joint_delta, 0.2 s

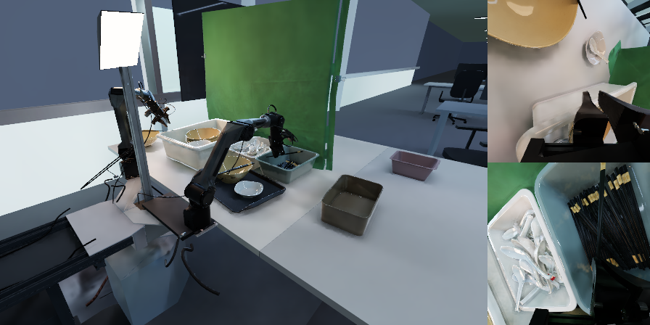R joints 3 132 -121 10 64 26, 542 -226 105, 33 19 -93, -35 -88 -31, 5. L joints 42 87 -67 -24 49 -39, 327 500 179, 54 12 -83, 84 3 55, 19. Camera -410 -908 572, 66 63 -40, 70 -72 1

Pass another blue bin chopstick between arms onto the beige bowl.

R501487497489503504495 L493493496502504485501
